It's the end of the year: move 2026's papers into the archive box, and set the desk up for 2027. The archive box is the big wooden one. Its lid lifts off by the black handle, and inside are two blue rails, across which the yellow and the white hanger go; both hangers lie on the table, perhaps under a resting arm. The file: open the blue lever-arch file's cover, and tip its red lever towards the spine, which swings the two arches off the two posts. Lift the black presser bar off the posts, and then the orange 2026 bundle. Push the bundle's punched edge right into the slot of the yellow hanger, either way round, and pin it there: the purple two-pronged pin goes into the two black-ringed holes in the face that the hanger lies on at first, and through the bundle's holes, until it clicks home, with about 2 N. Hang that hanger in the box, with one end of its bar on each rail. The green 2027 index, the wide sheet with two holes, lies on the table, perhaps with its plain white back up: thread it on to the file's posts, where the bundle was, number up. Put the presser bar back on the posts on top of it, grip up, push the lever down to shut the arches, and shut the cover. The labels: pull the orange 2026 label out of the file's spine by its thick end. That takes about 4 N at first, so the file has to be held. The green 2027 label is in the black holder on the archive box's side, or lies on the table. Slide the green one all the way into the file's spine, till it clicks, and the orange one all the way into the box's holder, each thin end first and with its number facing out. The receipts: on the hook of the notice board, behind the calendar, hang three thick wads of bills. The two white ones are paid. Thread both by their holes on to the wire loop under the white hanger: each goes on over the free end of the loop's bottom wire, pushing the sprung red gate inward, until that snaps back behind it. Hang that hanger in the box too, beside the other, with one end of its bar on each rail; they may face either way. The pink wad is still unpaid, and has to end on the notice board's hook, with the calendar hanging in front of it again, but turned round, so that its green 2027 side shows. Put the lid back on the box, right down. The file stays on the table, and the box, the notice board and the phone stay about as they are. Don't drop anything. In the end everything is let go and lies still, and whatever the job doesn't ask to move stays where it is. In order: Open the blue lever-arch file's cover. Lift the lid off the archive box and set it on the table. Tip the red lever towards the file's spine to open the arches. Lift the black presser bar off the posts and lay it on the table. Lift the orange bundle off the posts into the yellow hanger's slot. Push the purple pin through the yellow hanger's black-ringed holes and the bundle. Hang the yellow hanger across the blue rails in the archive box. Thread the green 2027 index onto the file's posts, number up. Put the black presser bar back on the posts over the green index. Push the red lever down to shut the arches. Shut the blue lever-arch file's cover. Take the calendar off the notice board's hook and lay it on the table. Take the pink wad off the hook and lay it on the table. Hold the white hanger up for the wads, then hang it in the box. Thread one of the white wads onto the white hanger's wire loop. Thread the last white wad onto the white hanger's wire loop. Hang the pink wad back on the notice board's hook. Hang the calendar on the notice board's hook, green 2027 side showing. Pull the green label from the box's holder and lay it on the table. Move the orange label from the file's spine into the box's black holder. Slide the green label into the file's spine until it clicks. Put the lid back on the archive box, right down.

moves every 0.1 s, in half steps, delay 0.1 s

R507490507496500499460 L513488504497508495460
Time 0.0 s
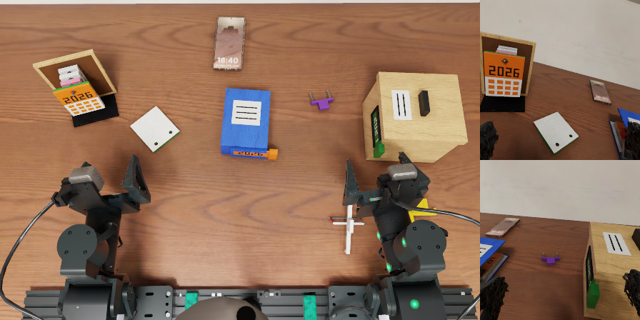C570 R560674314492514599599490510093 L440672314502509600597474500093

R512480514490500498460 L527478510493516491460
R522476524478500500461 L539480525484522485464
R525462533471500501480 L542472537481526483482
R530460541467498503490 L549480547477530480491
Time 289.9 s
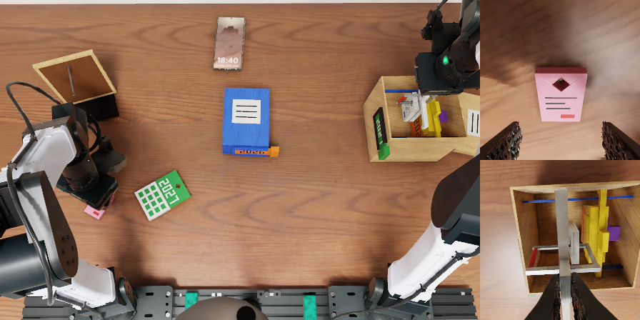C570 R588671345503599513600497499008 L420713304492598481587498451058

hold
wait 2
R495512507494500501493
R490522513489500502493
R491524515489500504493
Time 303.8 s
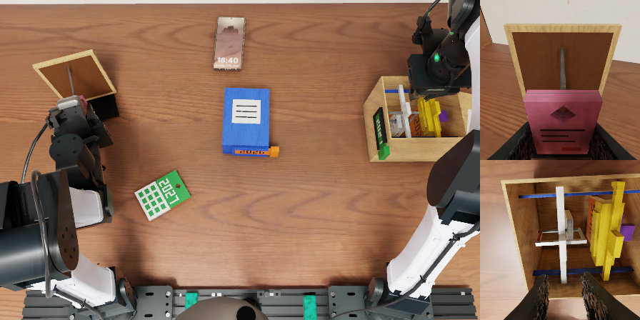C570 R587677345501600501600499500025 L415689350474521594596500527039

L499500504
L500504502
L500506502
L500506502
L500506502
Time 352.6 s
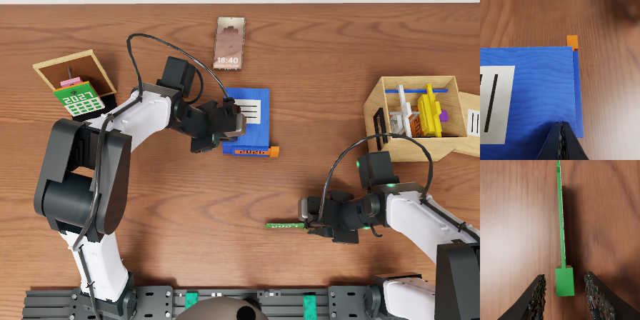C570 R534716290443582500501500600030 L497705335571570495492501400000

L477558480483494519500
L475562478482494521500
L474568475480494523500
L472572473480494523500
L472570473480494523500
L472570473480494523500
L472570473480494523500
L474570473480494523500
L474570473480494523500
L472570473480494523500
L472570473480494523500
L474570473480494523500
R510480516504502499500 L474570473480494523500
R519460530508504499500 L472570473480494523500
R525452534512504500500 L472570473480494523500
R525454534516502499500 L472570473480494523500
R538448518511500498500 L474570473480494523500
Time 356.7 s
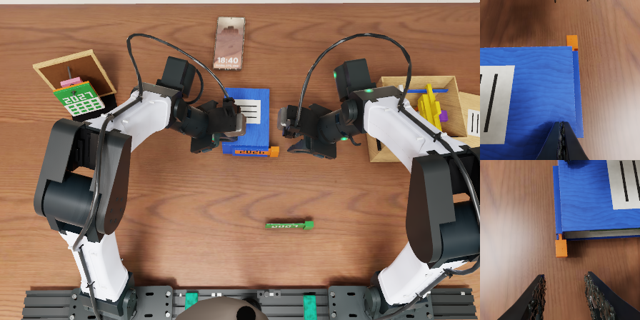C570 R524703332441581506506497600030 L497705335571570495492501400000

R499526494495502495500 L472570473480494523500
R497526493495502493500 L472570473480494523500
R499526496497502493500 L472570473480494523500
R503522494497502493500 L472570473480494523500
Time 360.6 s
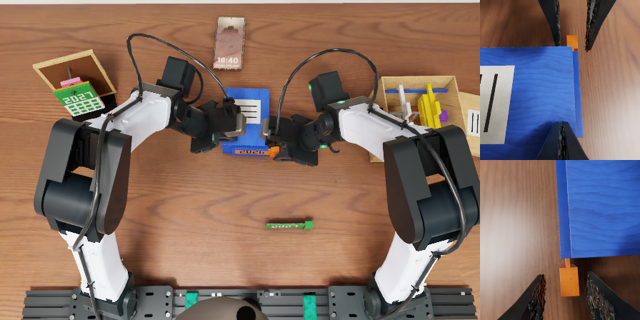C570 R518714331444583503505500600030 L497705335571570495492501400000

L472570473480494523500
L474570473480494523500
L474570473480494523500
R500498500502500500470 L472570473480494523500
R500500500500500500470 L472570473480494523500
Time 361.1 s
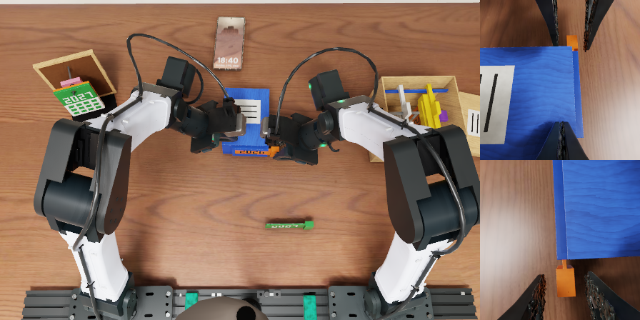C570 R518714332444583503505500600021 L497705335571570495492501400000

R500500498500500500490 L472570473480494523500
R500500498500500500490 L472570473480494523500
R500500498500500500490 L474570473480494523500
L474570473480494523500
L472570473480494523500
R506500499 L472570473480494523500
R512498500 L472570473480494523500
R516498501500502502490 L474570473480494523500
R514498500 L474570473480494523500
R511498498 L472570473480494523500
R511498498 L472570473480494523500
R511498498 L474570473480494523500
R511498498 L472570473480494523500
R511498498 L472570473480494523500
R511498498 L472570473480494523500
R511498498 L472570473480494523500
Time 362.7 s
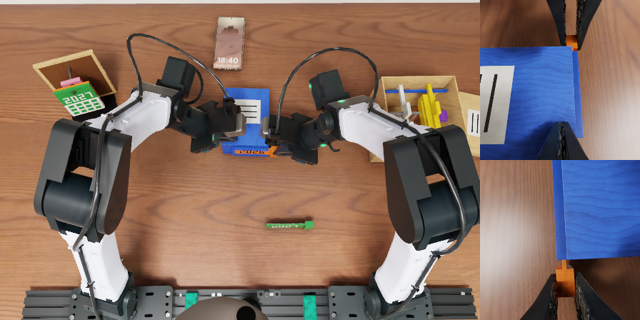C570 R518714332443582503505499600011 L497705335571570495492501400000

R509500497 L472570473480494523500
R504498499 L472570475480494523500
L472570475480494523500
L472570475480494523500
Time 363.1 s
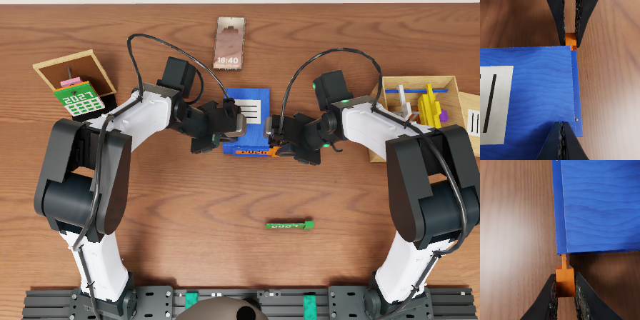C570 R519714332443582503505500600011 L497705335571570494492501400000

L472570475480494523500
R509498497 L472570475480494523500
R519496495 L472570475480494523500
R525496496 L472570475480494523500
R527498498 L472570475480494523500
R539500498 L472570475480494523500
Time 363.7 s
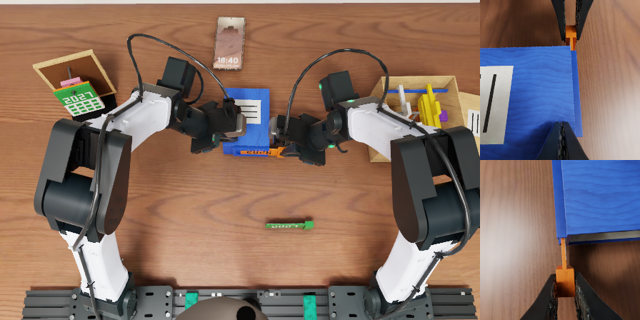C570 R522714332443582504506500600011 L497705335571570494492501400000

R551500496 L472570475480494523500
R557496501 L472570475480494523500
R552494507504496499490 L471570477480494523500
R543492511506496499490 L471570477480494523500
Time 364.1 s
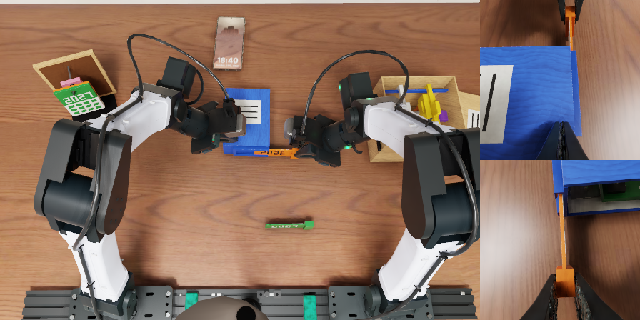C570 R531714331443582503507501600011 L497705334571570494491500400000

R524492512508496499490 L471570479482494523500
R516492513508494499490 L471570479482494523500
R513494510506494499490 L471570479482494523500
R514494511506496499490 L471570479482494523500
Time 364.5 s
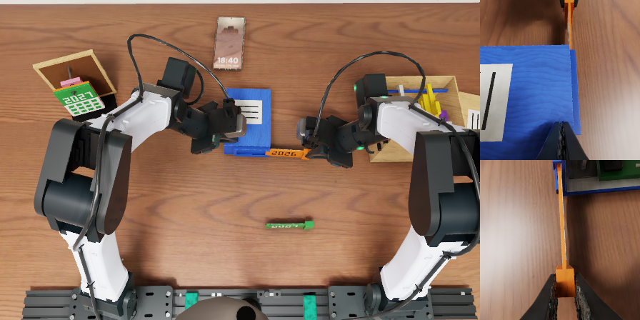C570 R536714330443582503508501600012 L497705334572570494491500400000

R512494512508494499490 L471568479482494523500
R511496510506494499490 L471568479482494523500
R511496508506494499490 L471568479482494523500
R511496510506494499490 L471568479482494523500
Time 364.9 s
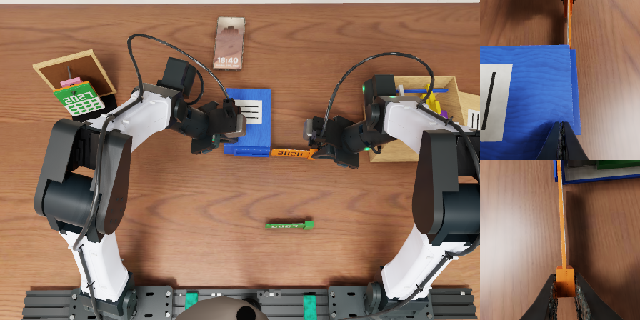C570 R540714330443582504508501600012 L497705334572570494491500400000

R505496509504494499490 L471568479482494523500
R498496510504494499490 L471568479482494523500
R496496512506494499490 L471568479482494523500
R496496513506496499490 L471568479482494523500
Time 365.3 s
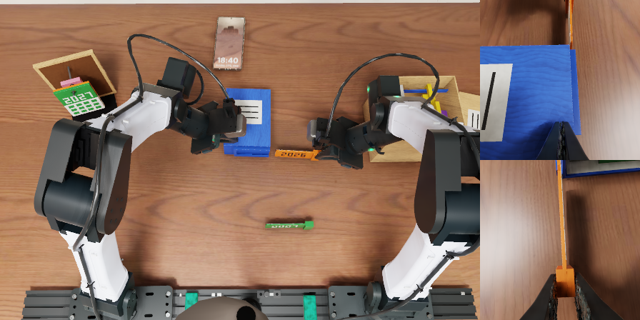C570 R541714329443582504508501600012 L497705334572570494491500400000

R496496513504496499490 L471568479482494523500
R496496512 L471568479482494523500
R496496513 L471568479482494523500
R495500507 L471568479482494523500
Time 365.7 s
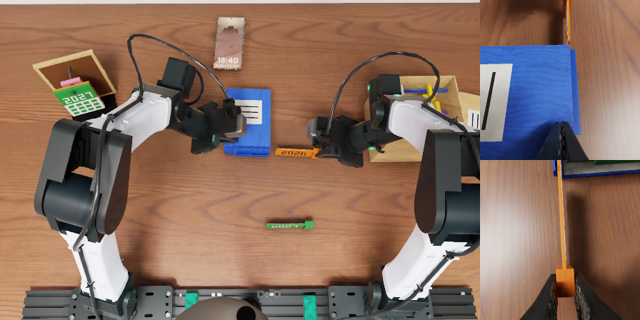C570 R541713331443582505507499600012 L497705334572570494491500400000

R498502502 L471568479482494523500
R498504500 L471568479482494523500
R498504500 L471568479482494523500
R498504500 L471568479482494523500
R498504498 L471568479482494523500
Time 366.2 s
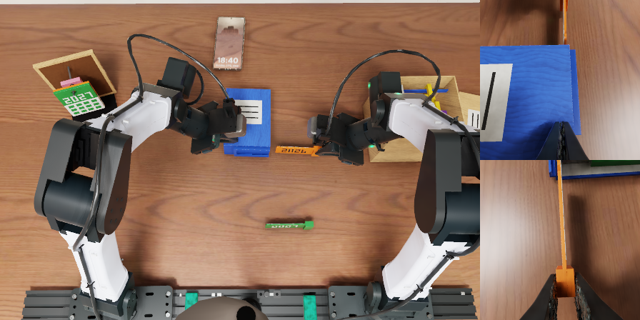C570 R541713332444582505507498600012 L497705334572570494491500400000

R498504498 L471568479482494523500
R498504498 L471568479482494523500
R498504498 L471568479482494523500
R498502498 L471568479482494523500
L471568479482494523500
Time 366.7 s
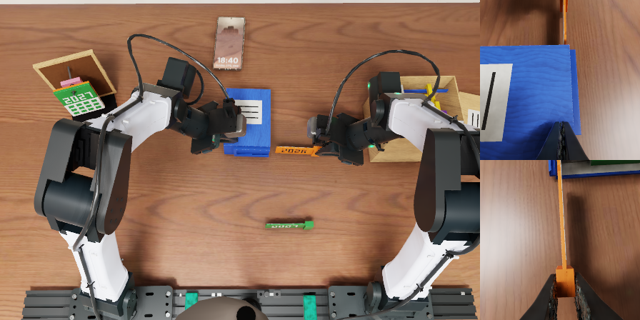C570 R541713332444582505507498600012 L497705334572570494491500400000

L471568479482494523500
R502494486498504498490 L481542493489494516500
R507486473495508495490 L491516505496496510500
R510480461491512492490 L499492518504496503500
R510476463493512495490 L503484521506496501500
R516446462497524493490 L506454527511496498500
R524422451495536491490 L511422530513498494500
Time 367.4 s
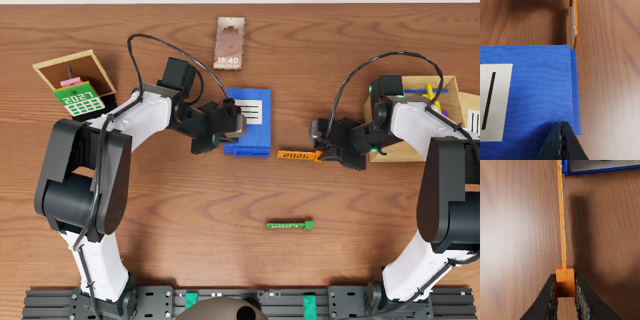C570 R542711327446584503510502600012 L497705334572570494492500400000

R537414447498548489490 L509398532513498494500
R546426455498554489490 L509380534515498492500
R550458456493554491490 L536404538514498488500
R545480459491550492490 L564434543511496484500
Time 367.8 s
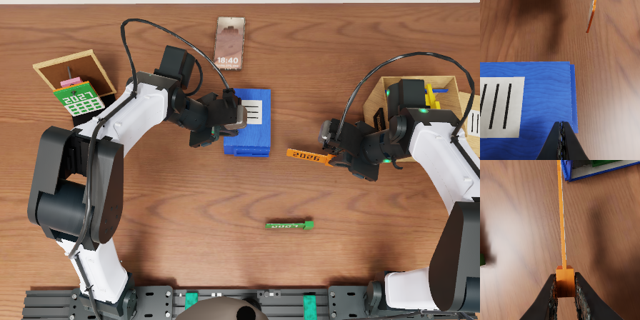C570 R546698320452586514528500596012 L498696335572570494492500400000

R541488460491546494490 L587460537505498481500
R541492460493544495490 L596464534498496477500
R541496460495544495490 L592468533491494478500
R539498462496542497490 L586466532491494478500
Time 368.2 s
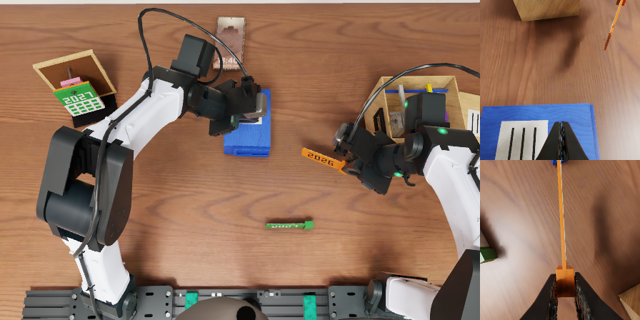C570 R552694315458588521547501588012 L510691340577564498492507401000

R538504464496542497490 L586460532491494478500
R538506466498544498490 L590460533491494478500
R536508467498542498490 L586462530491494478500
R537510470500542498490 L586464530491494478500
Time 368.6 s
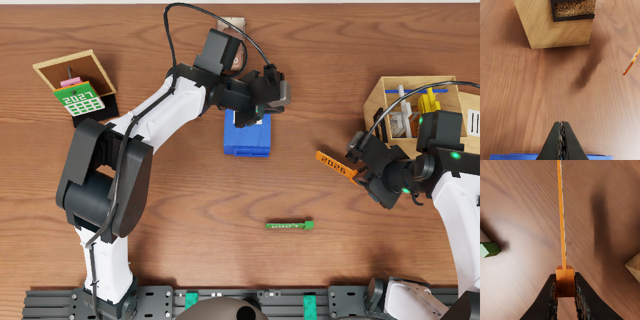C570 R557694309464589527563501578012 L524687344583556499494506400000

R537514470500544498490 L586464530491496480500
R535514469500542498490 L584464530491496480500
R533516469500542498490 L586464534493494481500
R533518469502542500490 L585466538495492483500
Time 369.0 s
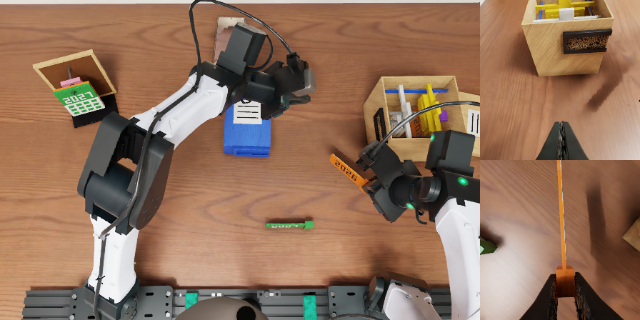C570 R562695305471589534576500565012 L537683347588548499496506400000

R533520471502542500490 L581470538494490485500
R531520473502542500490 L583470538495490483500
R531522473502542500490 L585470540495490483500
R531522473502542500490 L581472538495490483500
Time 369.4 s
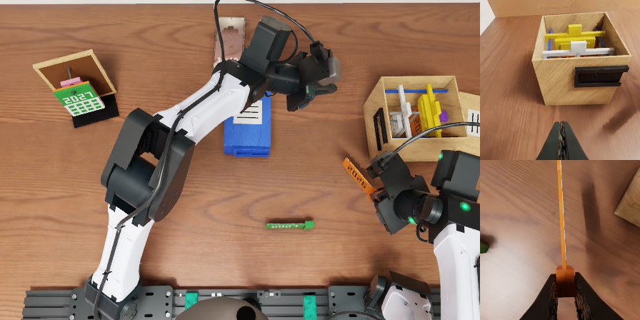C570 R566697300478589540586499550012 L550679351592540500498505400000

R531522475502542502490 L581470538495490483500
R529524474504544503490 L583470538495490483500
R526524476504542503490 L581468538495490483500
R528522476506546503490 L570482528494492489500
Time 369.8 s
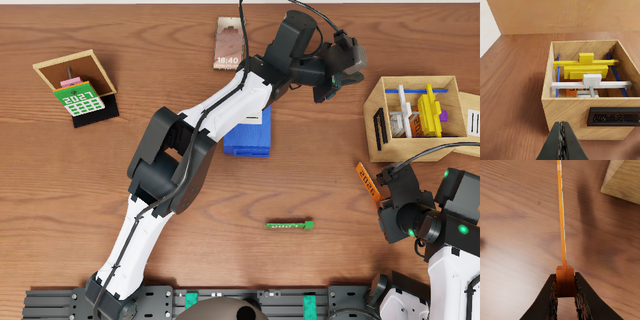C570 R570699296485588545594499534012 L563676355595532502500504400000

R530520479506552503490 L563496521495492495500
R524510488508554503490 L556502519496492497500
R517500497509554506490 L552508519498494500500
R515492509507542505490 L542518517498494502500
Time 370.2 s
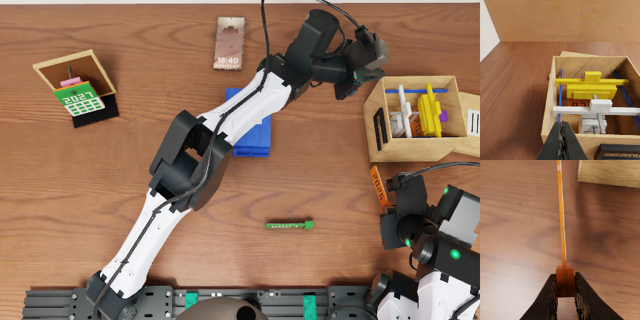C570 R573699294495585552599497513012 L573676356596529501501501400000

R514492511506530503490 L534524518498492502500
R516490513504520501490 L526524516498492502500
R514490511504514499490 L517516517498494500500
R511488518504510499490 L512504516
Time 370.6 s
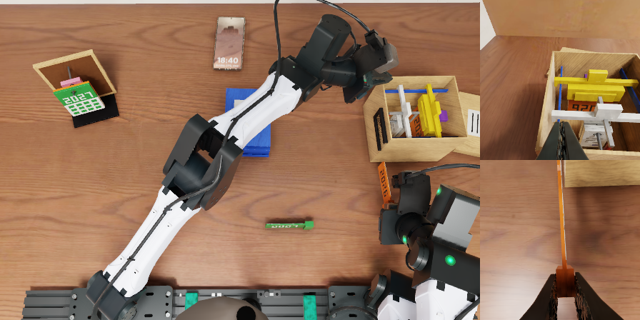C570 R573699295500585553600499501012 L578681357595531501502499400000

R508486524506506499490 L508494515502494498500
R508486528506506499490 L506490513502494498500
R506488525506506499490 L506490513502494498500
R506486525506504499490 L506490513
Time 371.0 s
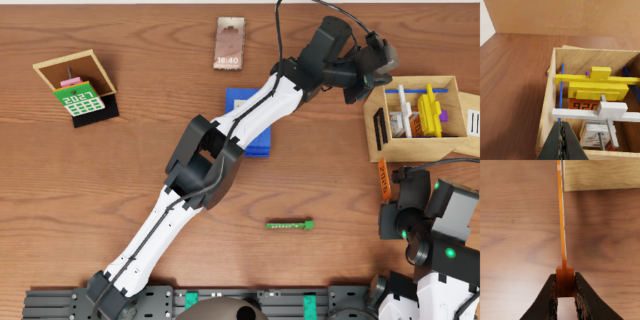C570 R573699298500585553600500501012 L579682357595532502503498400000

R508486526506504499490 L505492509
R508486524507504497490 L503500507
R507486517507504497490 L502506502
R508486511507504497490 L502504500
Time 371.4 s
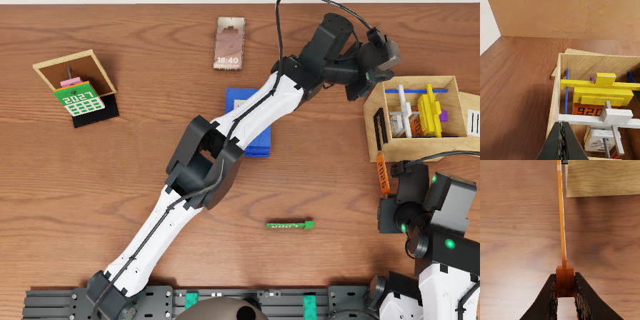C570 R573699300499585553600501502012 L579681359595531504504499400000

R510484512509506497490
R508484511509506497490
R508486511509506497490
R507488507506504499490
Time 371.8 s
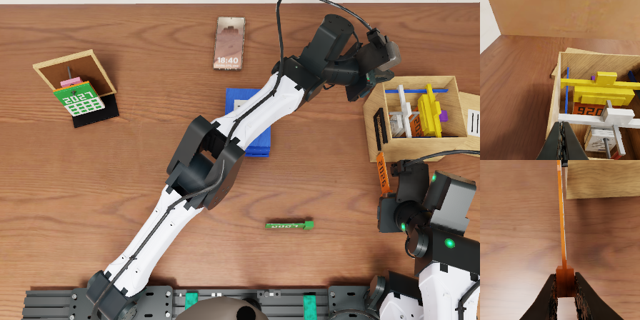C570 R573698301499584554600500501012 L579681359595531504505499400000

R505492505
R504494503
R504496501
hold
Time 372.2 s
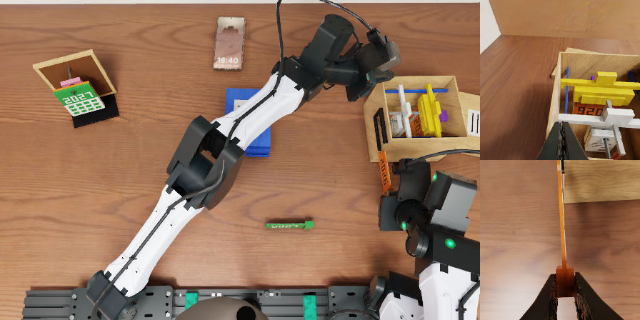C570 R574697301500584555600500500012 L579681359595531504505499400000

hold
hold
L496516499
L494534497498502502500
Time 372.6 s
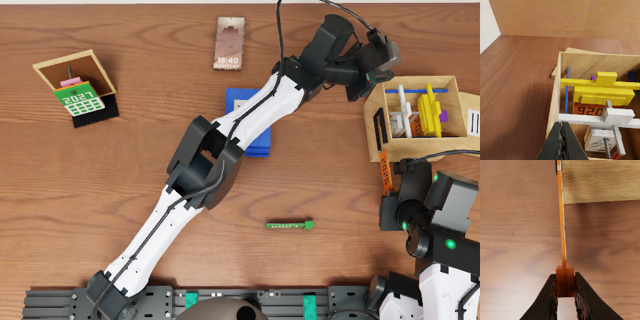C570 R574697301500583555600500499012 L579681359595531504505499400000

L496544497
L494554497495502503500
L493564495493500507500
L489570492488500512500
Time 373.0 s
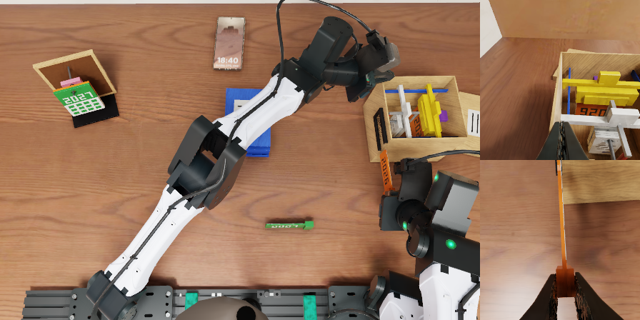C570 R574697301500583555600500499012 L580683359595530505505501400000

L487568492486500512500
L487564492488500512500
L487572492486500514500
L487578492485500516500
L485582491485500516500
